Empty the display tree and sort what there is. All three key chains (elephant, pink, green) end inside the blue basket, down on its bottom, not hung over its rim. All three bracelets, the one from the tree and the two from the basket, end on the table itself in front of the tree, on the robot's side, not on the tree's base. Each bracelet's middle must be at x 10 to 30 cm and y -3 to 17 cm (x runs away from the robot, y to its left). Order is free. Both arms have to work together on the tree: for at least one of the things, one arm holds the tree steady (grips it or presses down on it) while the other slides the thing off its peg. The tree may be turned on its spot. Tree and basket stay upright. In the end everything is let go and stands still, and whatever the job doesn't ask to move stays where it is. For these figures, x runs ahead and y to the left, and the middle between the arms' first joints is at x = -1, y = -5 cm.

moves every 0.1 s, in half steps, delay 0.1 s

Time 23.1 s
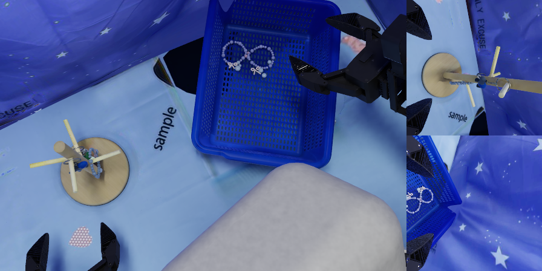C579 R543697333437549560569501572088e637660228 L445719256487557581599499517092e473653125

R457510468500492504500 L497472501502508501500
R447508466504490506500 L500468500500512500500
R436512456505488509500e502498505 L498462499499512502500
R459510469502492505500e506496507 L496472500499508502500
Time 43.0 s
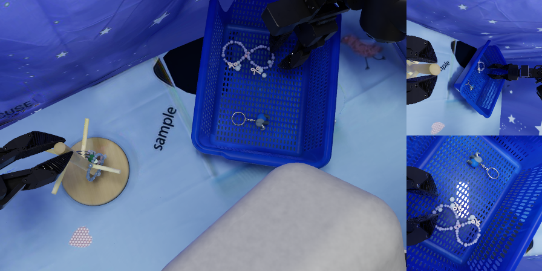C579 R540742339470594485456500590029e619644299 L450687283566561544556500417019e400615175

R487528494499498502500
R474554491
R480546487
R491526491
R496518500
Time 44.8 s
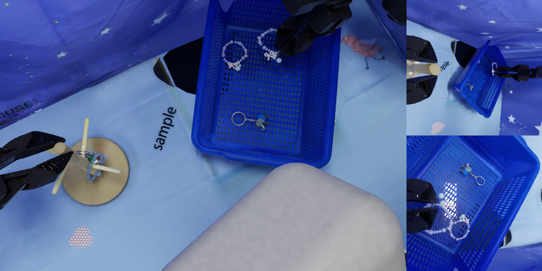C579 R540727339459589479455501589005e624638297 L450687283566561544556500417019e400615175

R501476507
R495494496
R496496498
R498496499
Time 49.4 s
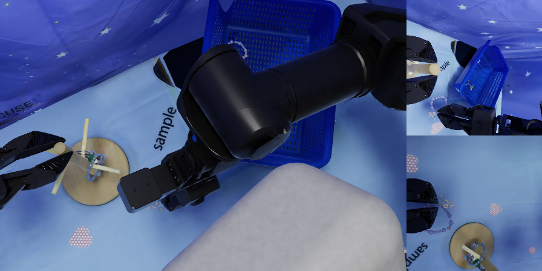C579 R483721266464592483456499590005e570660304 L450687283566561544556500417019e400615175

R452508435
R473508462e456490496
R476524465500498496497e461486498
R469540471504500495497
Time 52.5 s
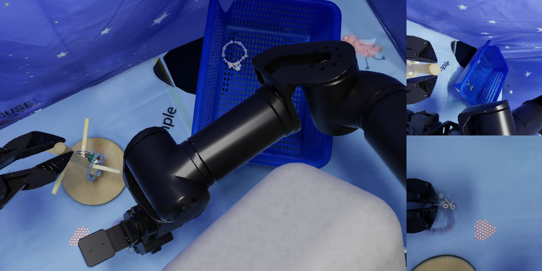C579 R466752247469594485456500590006e547661296 L450687283566561544556500417020e400615175

R500500500500500500515 L500500500500500500523
R502498501500500500506 L500500500500500500510
hold
hold
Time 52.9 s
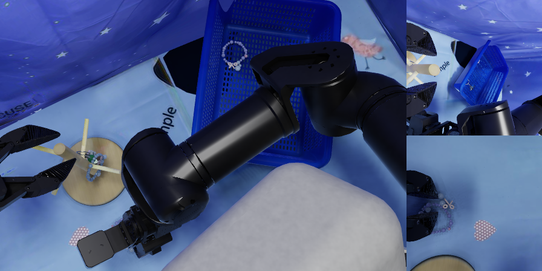C579 R466752247469594485455500589021e547661296 L450687283566561544556500417043e401616174

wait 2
R505470502498500504500 L499500502500490500500
R508440506497500507500 L497500501500480500500
R505426509496500509500 L502496501501476498500
R502450505497498507500 L504494502501484498500
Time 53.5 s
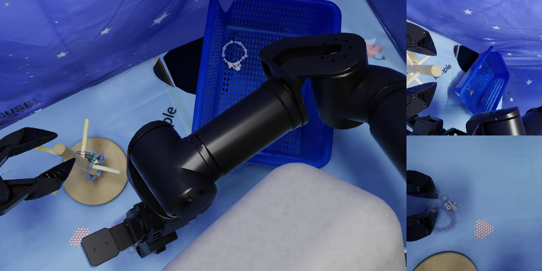C579 R468744247467593483455500589021e550660299 L449688284561562550564500423044e402619170

R502450505497498507500 L504494502500484500500
R508438506497498507500 L501496503502478501500
R507426510496498509500 L504494502503476499500
R503450508497500507500 L504496500501486498500
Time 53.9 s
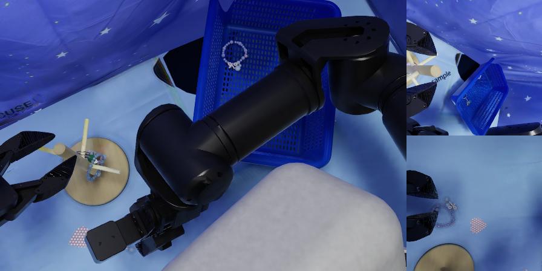C579 R470733248463591480454500589021e555656303 L449688284552562558574500433044e404626164

R509456519499500508500 L504496502500486500500
R521448527496498509500 L499498502500478500500
R522436534495498511500 L502496501500476500500
R509458524499498508500 L503496499500486500500
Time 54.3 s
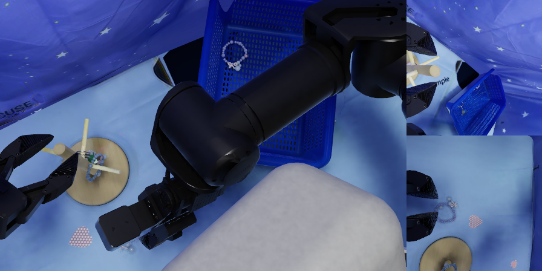C579 R473723252458588477453501588021e562652308 L448688284544562565583500445044e406631161

R513476534 L503496499502486501500
R528482552501498498500 L497498501502478501500
R533480569503498497500 L503498499501476498500
R517484545 L503498499500486500500
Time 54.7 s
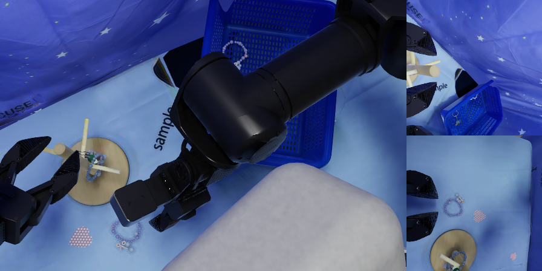C579 R478718260458587476451501587021e571646312 L448687284533562571591500457044e408634158

R518496543 L504500500500486500500
R528504552503498499500 L500500500500478500500
R537508569 L503502497498478499500
R523502543 L505500498500488500500
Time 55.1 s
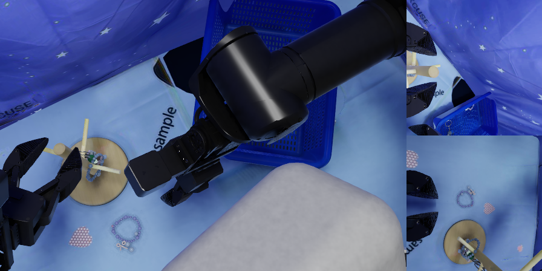C579 R483717270459588477450500587021e579641314 L447687285523562576596500471044e409636158

R524504544501498498500 L504500500500486500500
R528506552501496498500 L500500500500478500500
R536510571503498497500 L505502498500478500500
R524506545 L505502498500486500500
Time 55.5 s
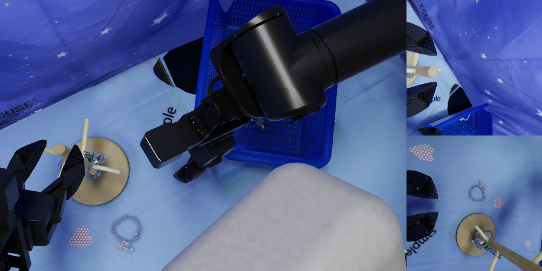C579 R489717280460588476449500586021e588636315 L447687285511561578599501485044e409636158

R525506546503500497500 L506502496499486497500
R529506554 L501500498498480499500
R536510571503500497500e543490493 L505502498498478499500
R525508546 L508504497500488500500
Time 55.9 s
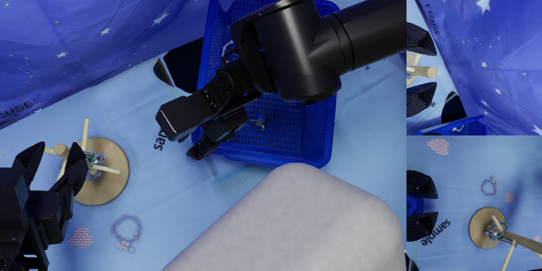C579 R494719290462589477447499585021e595632314 L446686285500561579600500500044e407634161

R523506543 L507508494498488499500e483468528
R529504554501498498500 L501502498500478500500
R540510572 L505506493497478501500
R524506545 L513502499499488497500
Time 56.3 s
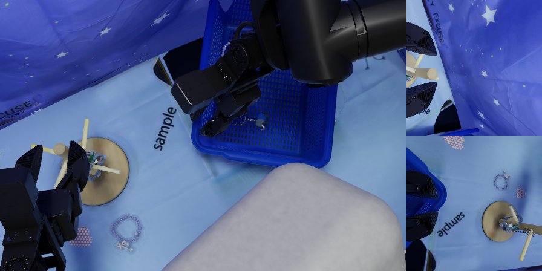C579 R500720300463590477447500585021e600630313 L445687284488561578599501514044e405633166

R526508544502500496505 L512498503502486496500
R530506555502496496505 L500500500500478500500
R538508572 L511500500501478498500
R525506546 L510498502501488498500
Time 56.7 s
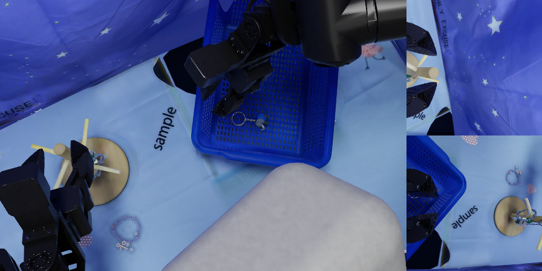C579 R506721310465591477445500584025e604629312 L445687284477562575596501529044e409648168

R525508546503500497500 L510500502
R530506555
R539508570502498496500e515508491
R527506547e510510493
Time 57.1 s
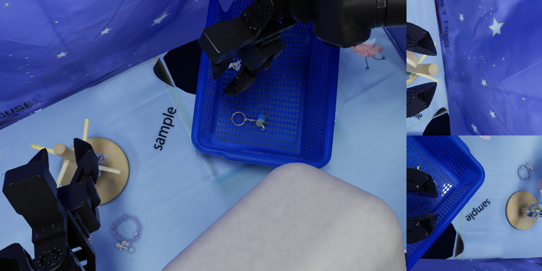C579 R511722321466591478444500583026e607628311 L446687284475561575595500531044e411654171

R524510545
R529514554503498499500
R539518570
R528514541502500496500
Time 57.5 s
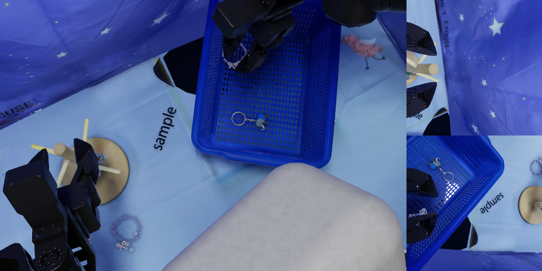C579 R516723331467592478443499582026e608629310 L447687284475561575595500531044e411654171

R524530535504500491500
R521542536507496488500
R521546536508496486500
R513528519504498491500
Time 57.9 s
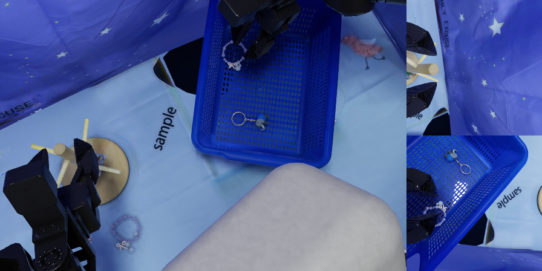C579 R521729340473594482443499582026e605630311 L447687284475561575595500531044e411654171

R506528507503498493500
R505532504507498490500
R504534502507498490500
R500526500506498492500e487518501
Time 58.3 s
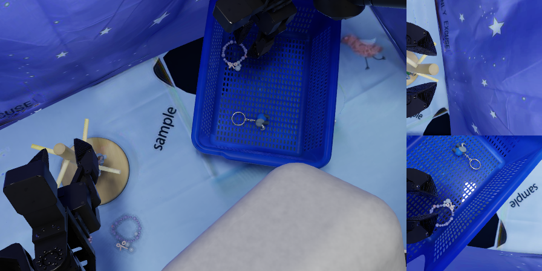C579 R523735342479597485442500581026e602632312 L447687284475561575595500531044e411654171

R502522501505500493500e489516500
R498516499502500496500
R497514501503498497500
R503514503504498495500
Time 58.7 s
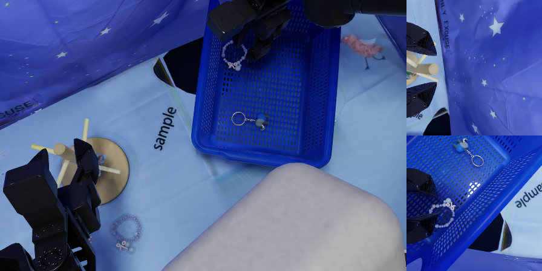C579 R522739342482598488442500581026e599634312 L447687284475561575595500531044e411654171

R504514502502498495500
R500514500502498495500
R502512501
R503508499
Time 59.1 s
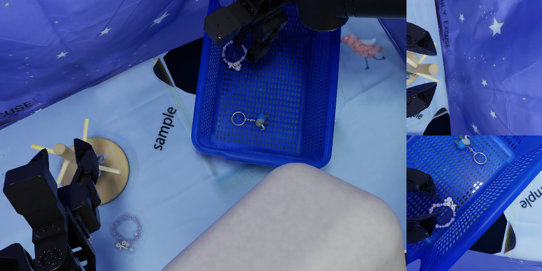C579 R523741342485598489441500581026e597635313 L447687284475561575595500531044e411654171

R504504502
hold
hold
hold
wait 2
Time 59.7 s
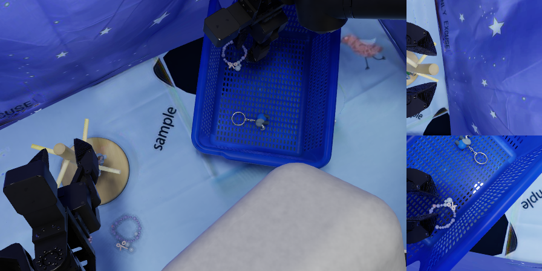C579 R523742342486598490441500581026e597636313 L447687284475561575595500531044e411654171

hold
R497530497 L500500500500500500490
R492560494 L500500500500500500490
R498548490 L500500500500500500493
R501526494
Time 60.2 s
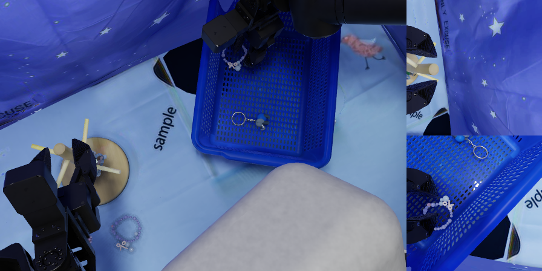C579 R522748342486598490441500580026e595638313 L447687284475561575595500531037e411654171

R497516501
R496510498502502501475 L501500498500500500465
R498504499502502501475 L501500498500500500465
R501504498500500500482 L500500500500500500475
